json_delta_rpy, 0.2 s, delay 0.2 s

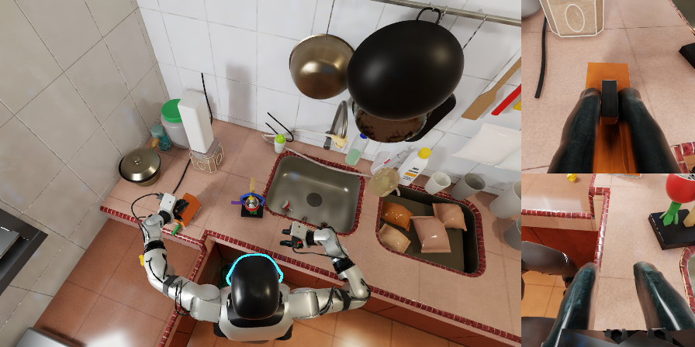R 248 -109 127, 22 82 -53, 97 -25 1, 28. L 399 295 117, 77 -40 -49, -47 -89 0, 12. Camera -105 -2 1131, 54 -2 -84, -1 -100 2

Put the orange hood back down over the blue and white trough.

{"left": {"grip": 0.00}}
